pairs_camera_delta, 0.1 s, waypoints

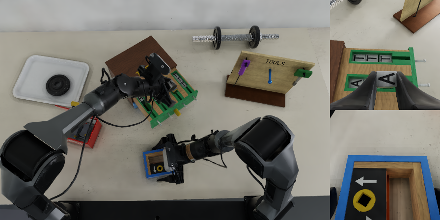R -21 184 845, -75 38 55, -18 -91 37, 103. L 16 -83 793, 61 -12 78, 60 72 -35, 22. Camera 865, 1 -38 -92

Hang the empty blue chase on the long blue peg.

R: position x=+1 y=+0 z=+0 rotation rx=-0.3 ry=-0.1 rz=-0.1 grip=+1 | L: position x=+1 y=+1 z=+8 rotation rx=+0.1 ry=-0.1 rz=+0.3 grip=-10
